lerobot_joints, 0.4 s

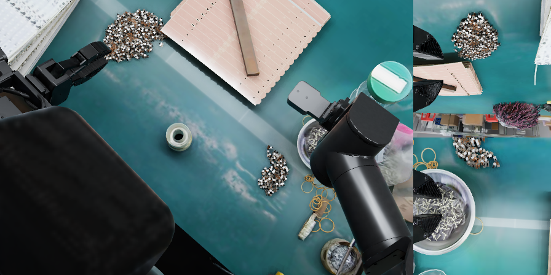R joints -52 -29 88 -75 4 44 51, 433 -180 41, 0 0 -100, 100 3 0, 22. L joints 54 25 0 -117 110 -7 -4, 258 297 145, 86 -7 -50, 50 -4 87, 30. Camera 133 -92 1158, 13 11 -99, 65 -76 0
{"right_j1.pos": -52.3, "right_j2.pos": -29.1, "right_j3.pos": 87.6, "right_j4.pos": -75.2, "right_j5.pos": 4.2, "right_j6.pos": 44.2, "right_j7.pos": 51.5, "right_grip.pos": 20, "left_j1.pos": 53.7, "left_j2.pos": 25.4, "left_j3.pos": -0.2, "left_j4.pos": -117.0, "left_j5.pos": 109.7, "left_j6.pos": -7.5, "left_j7.pos": -3.8, "left_grip.pos": 29}

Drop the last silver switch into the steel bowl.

{"right_j1.pos": -55.0, "right_j2.pos": -37.9, "right_j3.pos": 87.6, "right_j4.pos": -95.3, "right_j5.pos": 4.7, "right_j6.pos": 55.4, "right_j7.pos": 55.3, "right_grip.pos": 29, "left_j1.pos": 53.7, "left_j2.pos": 25.4, "left_j3.pos": -0.2, "left_j4.pos": -117.0, "left_j5.pos": 109.7, "left_j6.pos": -7.5, "left_j7.pos": -3.8, "left_grip.pos": 28}
